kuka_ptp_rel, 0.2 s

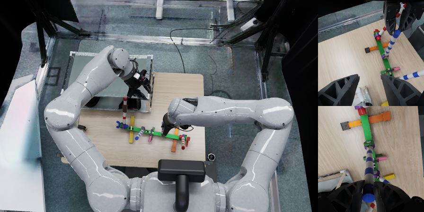R joints 10 -63 -21 -114 -65 -53 22, 332 48 234, 9 26 -96, -93 35 1, 16. L joints -15 -48 26 -74 -47 -5 -77, 445 133 304, -22 -49 -85, -91 42 -1, 31. Camera -23 53 1304, 38 2 -92, 5 -100 0

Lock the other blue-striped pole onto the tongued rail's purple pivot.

R: PTP_REL {A1 2.57, A2 -2.05, A3 -3.37, A4 6.88, A5 -3.91, A6 -0.16, A7 -12.95}
R: GRIP(1.1)
L: GRIP(31.1)
